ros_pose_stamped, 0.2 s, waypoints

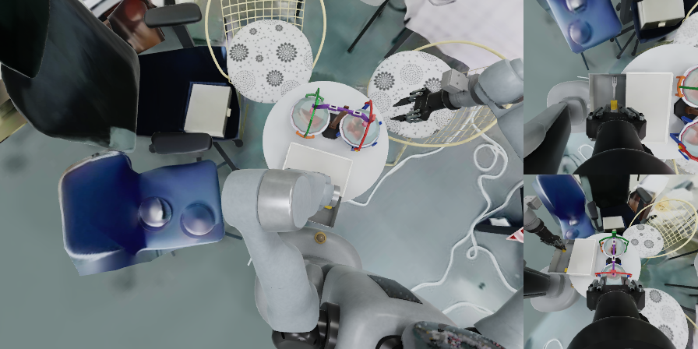R 603 -22 270, 1 41 -91, 100 -5 -1, 44. L 299 188 96, 1 -3 -100, 100 -9 1, 19. Camera 221 327 1141, 12 2 -99, 20 -98 0
right_pose: {position: {x: 0.6030, y: -0.0222, z: 0.2696}, orientation: {x: -0.710, y: -0.672, z: -0.149, w: 0.151}}
right_gripper: {position: 0.0441}
left_pose: {position: {x: 0.2987, y: 0.1884, z: 0.0956}, orientation: {x: 0.739, y: 0.674, z: -0.009, w: 0.014}}
left_gripper: {position: 0.0192}

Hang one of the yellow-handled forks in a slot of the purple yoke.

right_pose: {position: {x: 0.6030, y: -0.0222, z: 0.2699}, orientation: {x: -0.710, y: -0.672, z: -0.149, w: 0.150}}
right_gripper: {position: 0.0449}
left_pose: {position: {x: 0.2964, y: 0.1888, z: 0.0957}, orientation: {x: 0.738, y: 0.675, z: -0.011, w: 0.013}}
left_gripper: {position: 0.0000}
